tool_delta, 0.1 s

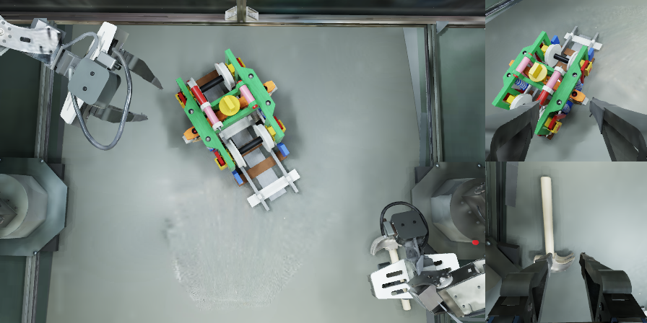R 301 774 -115, 0 100 4, -98 1 -22, 35. L -147 603 175, 67 71 -21, -47 19 -86, 45. Camera 845, 1 99 13, 100 -1 0

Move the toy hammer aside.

R500483511505498500501 L500500500500500500501
